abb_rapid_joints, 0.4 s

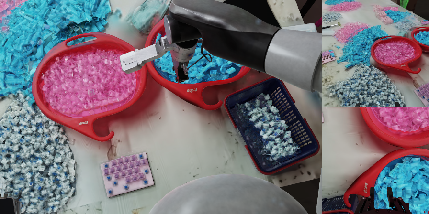R joints 115 15 -132 -74 59 38 55, 480 -75 166, 2 3 -100, 100 2 2, 25. L joints 78 34 -83 -127 -56 31 -50, 248 435 269, 74 -30 -60, -36 -93 2, 69. Camera 130 48 1072, 28 -6 -96, -22 -98 0
T_ROB_R: MoveAbsJ [114.6,14.6,-131.8,-74.3,58.8,38.2,54.8], vmax, fine, tool0;
T_ROB_R: g_MoveTo 25.3;
T_ROB_L: MoveAbsJ [78.3,34.2,-82.8,-126.6,-55.7,31.4,-50.3], vmax, fine, tool0;
T_ROB_L: g_MoveTo 69.4;

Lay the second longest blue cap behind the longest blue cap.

T_ROB_R: MoveAbsJ [102.9,14.5,-131.6,-55.2,47.2,27.9,63.3], vmax, fine, tool0;
T_ROB_R: g_MoveTo 26.2;
